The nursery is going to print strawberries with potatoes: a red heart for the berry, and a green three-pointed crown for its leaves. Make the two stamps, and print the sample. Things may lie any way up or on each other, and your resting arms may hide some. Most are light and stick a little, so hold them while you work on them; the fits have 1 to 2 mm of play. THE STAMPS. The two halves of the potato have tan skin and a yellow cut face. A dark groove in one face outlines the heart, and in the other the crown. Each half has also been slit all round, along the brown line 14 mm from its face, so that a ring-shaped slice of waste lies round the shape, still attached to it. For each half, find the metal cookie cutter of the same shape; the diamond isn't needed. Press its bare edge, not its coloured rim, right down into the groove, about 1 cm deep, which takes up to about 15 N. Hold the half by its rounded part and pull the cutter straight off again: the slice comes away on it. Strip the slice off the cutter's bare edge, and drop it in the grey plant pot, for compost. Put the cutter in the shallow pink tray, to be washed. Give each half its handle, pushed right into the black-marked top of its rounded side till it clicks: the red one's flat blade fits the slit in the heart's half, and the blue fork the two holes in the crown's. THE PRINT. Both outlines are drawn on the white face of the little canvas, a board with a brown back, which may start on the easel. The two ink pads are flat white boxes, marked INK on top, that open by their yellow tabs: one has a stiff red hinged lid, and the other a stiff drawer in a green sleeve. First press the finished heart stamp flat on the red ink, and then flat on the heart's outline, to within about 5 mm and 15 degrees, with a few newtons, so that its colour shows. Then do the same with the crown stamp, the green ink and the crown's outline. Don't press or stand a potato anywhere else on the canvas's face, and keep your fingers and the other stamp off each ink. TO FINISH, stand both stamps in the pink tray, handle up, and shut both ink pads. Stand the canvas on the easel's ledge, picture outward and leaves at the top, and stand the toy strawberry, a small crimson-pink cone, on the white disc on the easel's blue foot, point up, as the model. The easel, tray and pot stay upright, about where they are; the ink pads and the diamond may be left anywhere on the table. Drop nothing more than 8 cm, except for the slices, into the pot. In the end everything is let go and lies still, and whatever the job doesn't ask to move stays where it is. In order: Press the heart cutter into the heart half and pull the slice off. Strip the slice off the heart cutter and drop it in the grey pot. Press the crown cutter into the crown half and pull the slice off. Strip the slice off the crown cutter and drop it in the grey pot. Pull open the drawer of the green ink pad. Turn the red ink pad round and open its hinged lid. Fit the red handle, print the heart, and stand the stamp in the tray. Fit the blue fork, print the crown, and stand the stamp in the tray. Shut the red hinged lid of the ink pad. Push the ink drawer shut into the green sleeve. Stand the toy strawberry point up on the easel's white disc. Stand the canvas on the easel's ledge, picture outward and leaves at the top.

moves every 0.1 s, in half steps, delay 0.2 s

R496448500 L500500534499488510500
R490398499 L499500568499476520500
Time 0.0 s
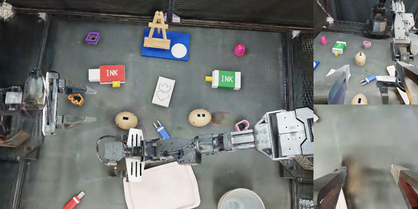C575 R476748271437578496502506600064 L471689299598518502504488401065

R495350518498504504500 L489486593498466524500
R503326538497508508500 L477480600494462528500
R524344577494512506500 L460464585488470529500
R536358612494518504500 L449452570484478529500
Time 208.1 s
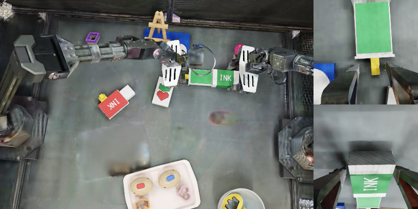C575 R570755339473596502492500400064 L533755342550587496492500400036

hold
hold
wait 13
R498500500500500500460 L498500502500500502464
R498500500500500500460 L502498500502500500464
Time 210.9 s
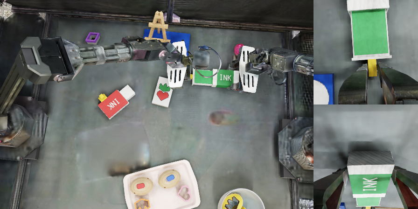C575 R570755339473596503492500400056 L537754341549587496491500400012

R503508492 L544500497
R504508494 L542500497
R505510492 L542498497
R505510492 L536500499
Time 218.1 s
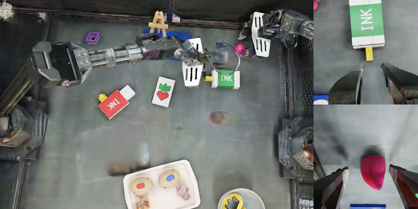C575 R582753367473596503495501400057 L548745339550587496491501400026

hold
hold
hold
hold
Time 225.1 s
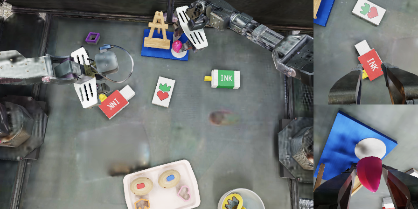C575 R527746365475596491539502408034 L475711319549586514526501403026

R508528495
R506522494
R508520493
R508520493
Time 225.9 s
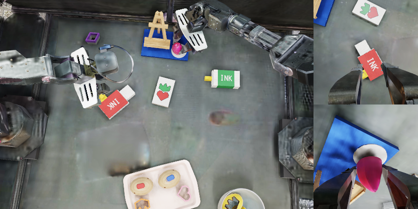C575 R527750365476597490540501408034 L475711319549586514526501403026

R502504500
hold
hold
hold
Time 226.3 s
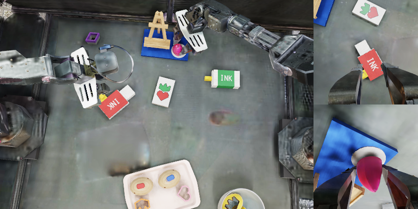C575 R527751365476597489540500408034 L475711319549586513526501403026

hold
R500498502502500502517
R502498500502500502517
R500498500500500502514
R500494500
R500494502
R498494500
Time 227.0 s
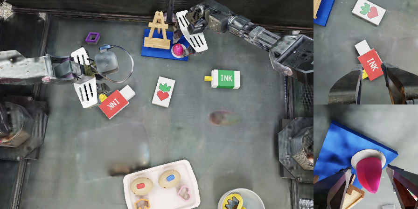C575 R528752365476596489540500408050 L475711319549586513526501403026

R496494500
R506452498502498500500
R518410495502494500500
R520390471504482500500
R518396445506472500500
R518408413506460498515
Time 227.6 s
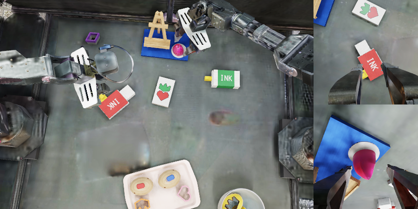C575 R529743363477597488543499410050 L475711319549586513526501403026

R518416388504452496515
R500442384504440496508
R484470391506434494500
R458516415506436494500
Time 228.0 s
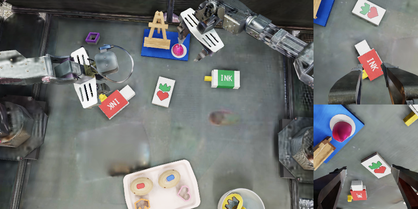C575 R533727350481597486564502423063 L475711319549586513526501403026

R439548434504442494500
R429568457504452496500
R429578467502460496500
R442572476502468498500
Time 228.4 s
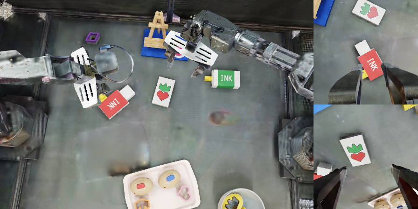C575 R526729335489598483588502452064 L475711319549586513526501403026

R454566479502476498500
R467558484502486498500
R477554490502492498500
R481550489502494500500
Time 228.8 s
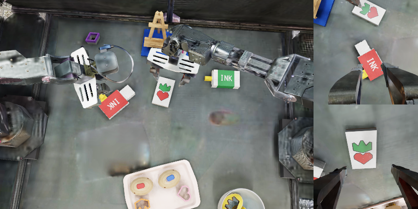C575 R517740330494598482595500469064 L475711319549586513526501403026

R483548489502494500500
R491538489
R497526490
R499516492
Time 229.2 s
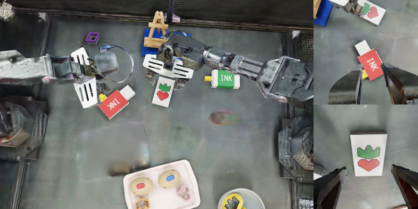C575 R514746329494598483596501472064 L475711319549586513526501403026

R501518492
R502518494
R500516494
R499512492
R500508496
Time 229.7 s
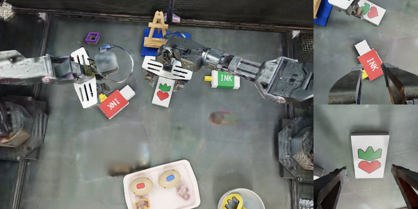C575 R514748329494598483596501472064 L475711319549586513526501403026

R502504498
hold
hold
hold
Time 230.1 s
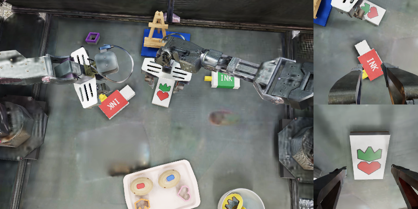C575 R514749328495598483596500473064 L475711319549586513526501403026

hold
R500506500
R500512498498498500500
R500514498
R500510498
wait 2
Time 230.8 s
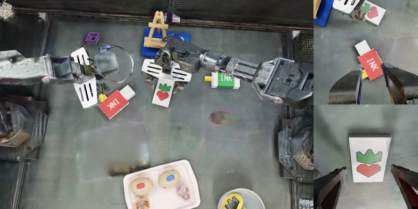C575 R514751328495598483597500474064 L475711319549586513526501403026

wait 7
R500506500
R500510500
R500514498
R500516498
R500516496
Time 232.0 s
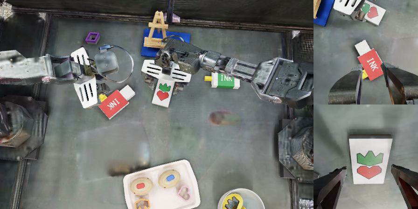C575 R514752328495598482597500474064 L475711319549586513526501403026

R500514496
R500510496
R500504496
hold
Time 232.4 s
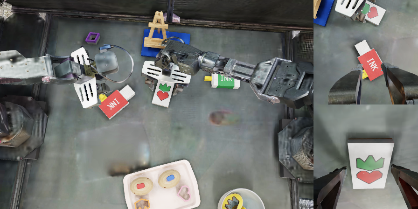C575 R514755328495598482596500474064 L475711319549586513526501403026

hold
hold
R500502498500500500460
R500502500500500500460
R500500498500500500460
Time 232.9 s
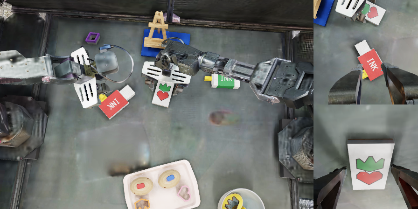C575 R514755328495598482596500474060 L475711319549586513526501403026

R500500498500500500460
R500500498500500500460
R502460504504498498490
R507422508508498495490
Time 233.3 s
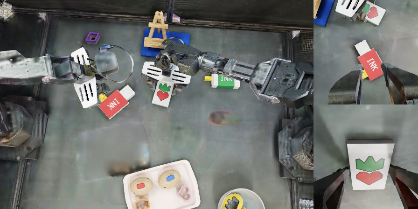C575 R514755328495598482596500474056 L475711319549586513526501403026

R510422523521498490490
R509434541533496490490
R510456551539496487490
R510462557541496487490
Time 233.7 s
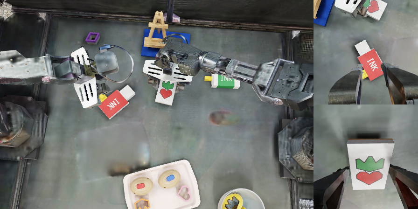C575 R517749329503599488597494476056 L475711319549586513526501403026

R508460560541498487490
R506456560543498489490
R502456562543498491490
R500456562545498491490
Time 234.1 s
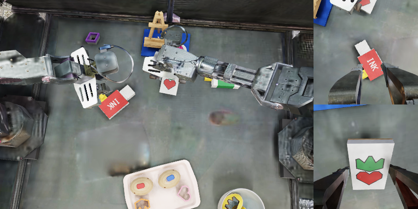C575 R520747337514598511597489477056 L475711319549586513526501403026

R494454561546498493490
R494456559546498493490
R490458557546498493490
R488460555546496493490
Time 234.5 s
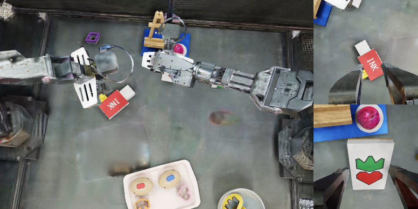C575 R521743345519593532597488477056 L475711319549586513526501403026

R482458551546496497490
R480460552546494497490
R473458548546492499490
R471454544546492501490
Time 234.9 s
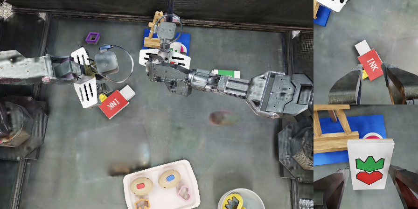C575 R520737354522578558597489477056 L475711319549586513526501403026

R465452539546490503490
R460450533544488505490
R456448527542486505490
R456448523542486505490
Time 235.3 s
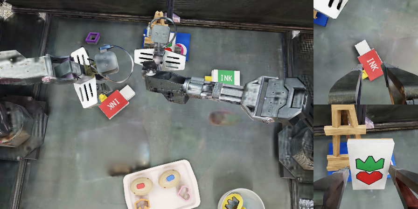C575 R515732360519561577598493481056 L475711319549586513526501403026

R469462516528490504490
R483474511516496503490
R493480509508500503490
R497484508504500506490
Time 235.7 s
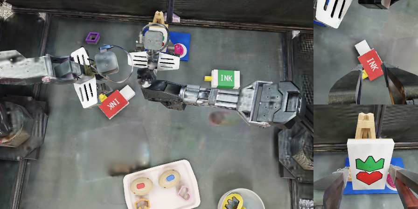C575 R509727362512546588599497488056 L475711319549586513526501403026

R497482508504502506490
R499482508504502506490
R498482506
R498488504
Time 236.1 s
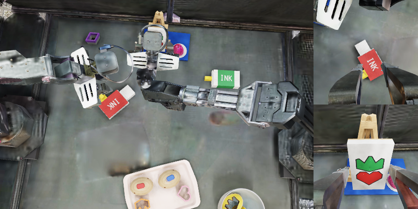C575 R509727363511545589599497489056 L475711319549586513526501403026

R500488504
R498490502
R498492502
R500494502
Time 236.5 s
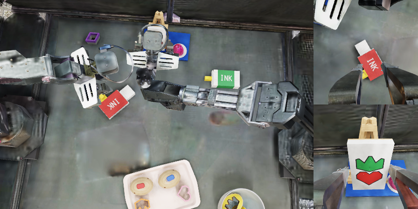C575 R508726363511544589599499489056 L475711319549586513526501403026

R502496502
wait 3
R504508522
R505516538
R507520542
R507528536
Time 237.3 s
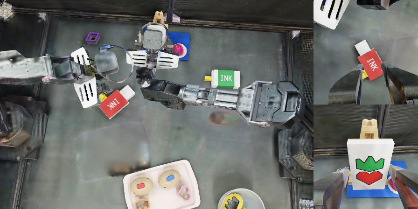C575 R508725364510543589599500489056 L475711319549586513526501403026

R504536526
R501538520
R499536518
R501530512
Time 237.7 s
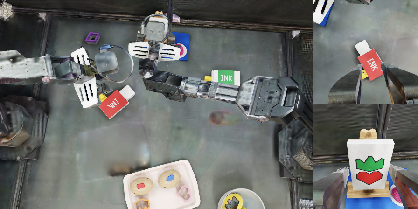C575 R509726371510543590599501488056 L475711319549586513526501403026

R500532504
R500532498
R499538492
R499540492
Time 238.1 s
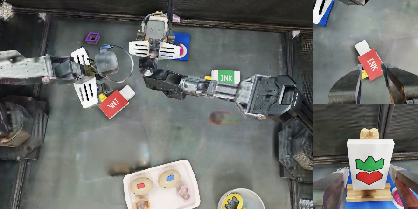C575 R509728372510543590599501488056 L475711319549586513526501403026

R499540490498500494490
R499534490498500494490
R499530492498498494490
R499526492
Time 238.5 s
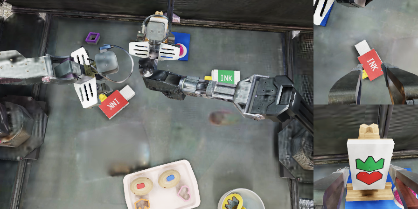C575 R509730372510543590599502487056 L475711319549586513526501403026

R497526492
R499522492
R500516496
R502510496
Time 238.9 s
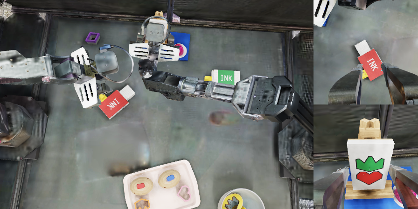C575 R509731372511543590599501488056 L475711319549586513526501403026

R502506498
hold
hold
hold
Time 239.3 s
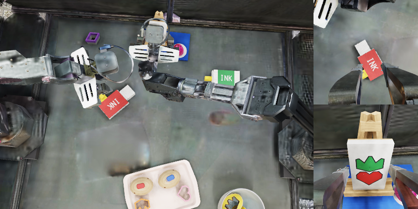C575 R509733371511544589599499488056 L475711319549586513526501403026

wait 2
R500498500500500500514 L500502500500500500540
R500500500500500500510 L500502500500498500540
R502500502500502500509 L500500500500498500526
L500500500500500500508
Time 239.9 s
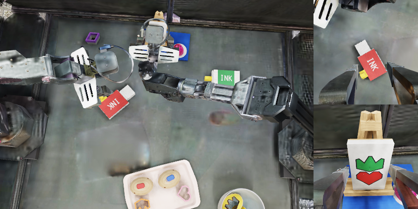C575 R509733371511544589599499488059 L475711319549586513526501403048

hold
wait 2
R497490486
R498476476
R493468458
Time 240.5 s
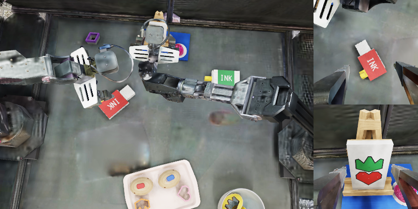C575 R510734371512544589599499488064 L475711319548586514526500404065

R493458452
R495452456
R498460468
R499462480
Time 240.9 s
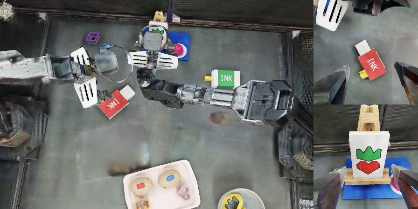C575 R509731365512544589599498488064 L475711319548586514526501404065

R501464488
R499462490
R499462490
R499462490
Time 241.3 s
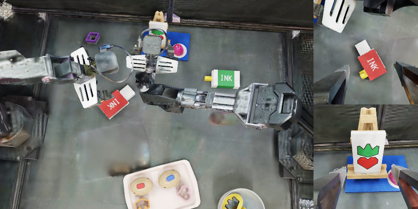C575 R508728361512544589599499487064 L475711319548586514526501404065

R497460492
R497460490
R498464494
R498470496
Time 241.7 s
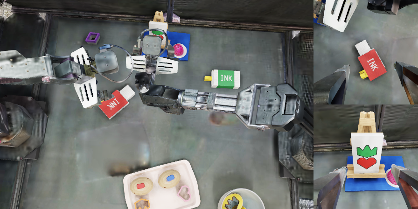C575 R508726360512544589599498487064 L475711319548586514526501404065

R498470500
R496472500
R496472500
R498474500
R498480500
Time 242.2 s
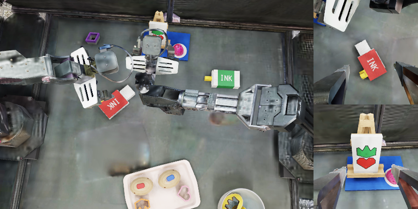C575 R508725359512544589599498487064 L475711319548586514526500404065

R498486500
R498494500
R498496500
hold
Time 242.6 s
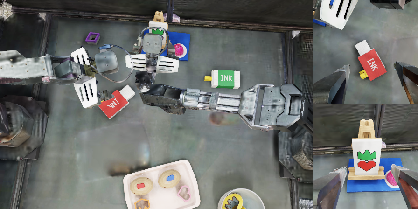C575 R508722359512544589599499487064 L475711319548586514526500404065

hold
hold
hold
hold
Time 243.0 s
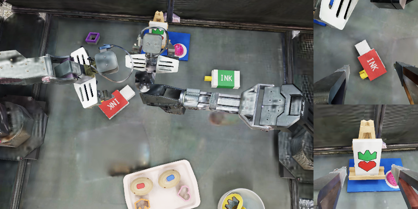C575 R508722359511544589599499488064 L475711319548586514526500404065

hold
hold
hold
hold
